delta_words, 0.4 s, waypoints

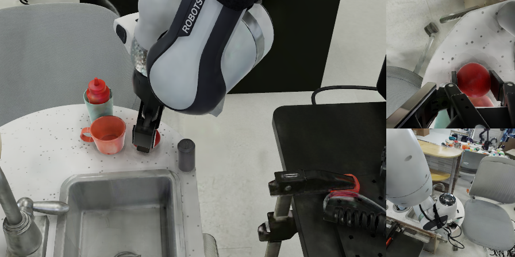R -75 680 621, -18 98 4, -17 0 -98, 44. Camera 700, 0 73 68, 100 0 0

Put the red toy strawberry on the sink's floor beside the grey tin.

R right 3 up 66 near 13 cw 4 tipright 1 close 40
